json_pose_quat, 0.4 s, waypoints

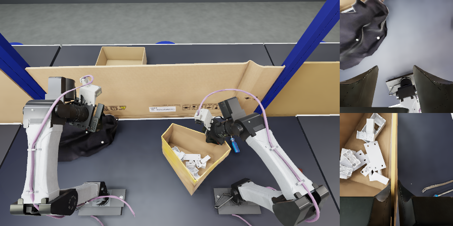R 202 -165 213, 19 55 -81, 91 -40 -6, 7. L 229 291 314, 47 -17 -86, -32 -95 1, 60. Camera -104 -3 922, 53 0 -85, -1 -100 0
{"right": {"position": [0.202, -0.165, 0.213], "rotation": [0.192, -0.802, -0.511, -0.241], "gripper": 0.007}, "left": {"position": [0.229, 0.291, 0.314], "rotation": [0.048, 0.953, -0.155, 0.256], "gripper": 0.060}}

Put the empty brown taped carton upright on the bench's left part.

{"right": {"position": [0.201, -0.109, 0.245], "rotation": [0.268, -0.697, -0.609, -0.266], "gripper": 0.000}, "left": {"position": [0.194, 0.246, 0.312], "rotation": [0.103, 0.919, -0.273, 0.266]}}
